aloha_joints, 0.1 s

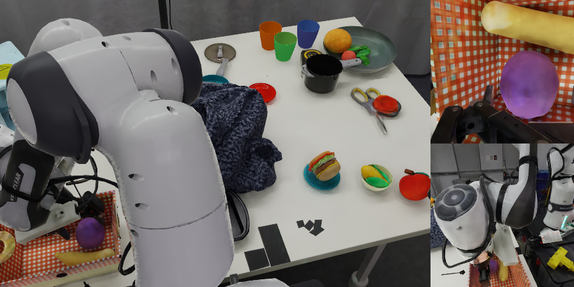R joints 4 30 24 -127 -39 135 60, 430 192 43, -8 -32 -94, 0 95 -32, 88. Camera -175 33 965, 64 -17 -75, -25 -97 0
[0.071, 0.516, 0.419, -2.222, -0.685, 2.359, 1.050, 1.00]

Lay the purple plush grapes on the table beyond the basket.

[0.084, 0.537, 0.397, -2.230, -0.720, 2.384, 1.079, 1.00]
